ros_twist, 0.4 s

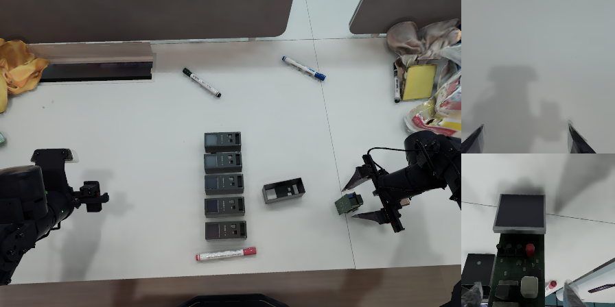R 305 -292 73, -10 53 -84, -98 -21 -2, 58. L 338 304 142, 57 -1 -82, 0 -100 1, 60. Camera 158 -3 756, 38 -2 -93, -3 -100 1

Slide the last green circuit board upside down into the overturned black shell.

right_twist: {linear: {x: -0.001, y: 0.012, z: -0.008}, angular: {x: -1.32, y: -0.26, z: -0.01}}
right_gripper: {position: 0.058}
left_twist: {linear: {x: 0.000, y: 0.000, z: 0.000}, angular: {x: 0.00, y: 0.00, z: 0.00}}
left_gripper: {position: 0.061}
